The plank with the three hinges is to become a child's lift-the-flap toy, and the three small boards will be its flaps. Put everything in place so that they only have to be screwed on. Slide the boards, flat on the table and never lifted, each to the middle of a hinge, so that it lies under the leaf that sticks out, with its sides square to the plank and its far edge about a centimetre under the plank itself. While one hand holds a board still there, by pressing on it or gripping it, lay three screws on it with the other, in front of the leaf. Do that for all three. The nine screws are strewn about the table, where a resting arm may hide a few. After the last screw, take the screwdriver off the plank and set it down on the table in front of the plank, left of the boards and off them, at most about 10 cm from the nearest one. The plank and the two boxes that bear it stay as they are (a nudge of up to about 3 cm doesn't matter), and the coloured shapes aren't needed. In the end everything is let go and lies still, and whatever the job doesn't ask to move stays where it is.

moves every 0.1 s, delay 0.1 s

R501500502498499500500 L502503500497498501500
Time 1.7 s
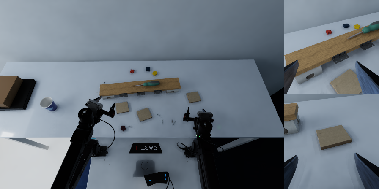C561 R580716348507528596600503492088 L448690352539528588591504459088

R501500504496498500500 L504507500494495502500
R500497507495498500500 L505509501492493503500
R500493508496497500500 L503508501491491503500
R501494508495497500500 L504509501490490503500
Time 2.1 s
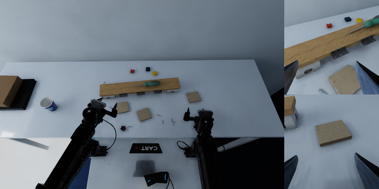C561 R580717349505536593600504493088 L451694352532537587593504464088

R501494509495496500500 L504510501490489503500
R500495510494496499500 L505512501488488503500
R501495510494496499500 L505513501487488503500
R501495510493496499500 L505513501487487502500
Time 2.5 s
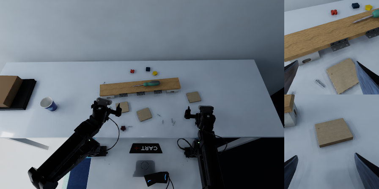C561 R581717352502545589600504496088 L454699352520552583597504475088

R501496511492496500500 L505513501487487502500
R501498511490495500500 L506513501486487501500
R502500511489495499500 L506513501486488501500
R501499511488495499500 L506514500486488500500
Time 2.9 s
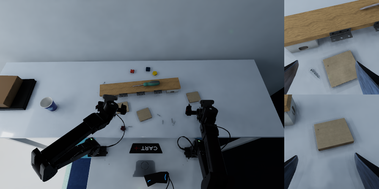C561 R582716356498556583600503500088 L457705353507567574599504488088

R501499511488495499500 L506514500487487500500
R502500512487495499500 L506515499486487500500
R502501512487495499500 L506515499485487500500
R502501512486494499500 L507516499484487499500
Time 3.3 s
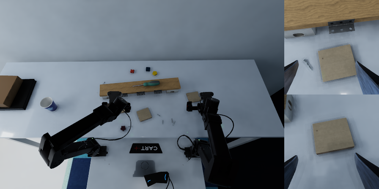C561 R583716361495569572600502505088 L460710353496579561600503502088

R502502511486494499500 L508517499483487498500
R501502511486494498500 L507519499484487497500
R501502511486495498500 L506520499485488497500
R502501511486495498500 L503518499491492498500
